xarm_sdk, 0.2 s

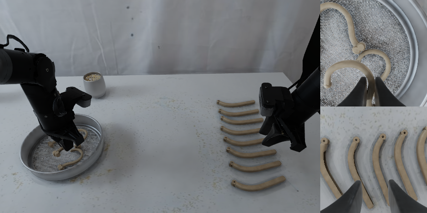R 351 -277 96, 10 29 -95, 98 -18 5, 31. L 370 217 61, 2 -1 -100, -61 -79 0, 8. Camera 2 -16 485, 77 -1 -64, -2 -100 -1
right.set_servo_cartesian([351.0, -276.9, 96.0, 177.0, -17.6, 80.5])
right.set_gripper_position(268)
left.set_servo_cartesian([369.6, 216.6, 60.9, -179.8, -1.3, -37.9])
left.set_gripper_position(66)

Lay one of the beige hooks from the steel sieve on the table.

right.set_servo_cartesian([357.2, -274.1, 62.4, 180.0, -19.3, 85.1])
right.set_gripper_position(267)
left.set_servo_cartesian([360.1, 143.7, 90.3, -179.9, -1.4, -35.9])
left.set_gripper_position(0)
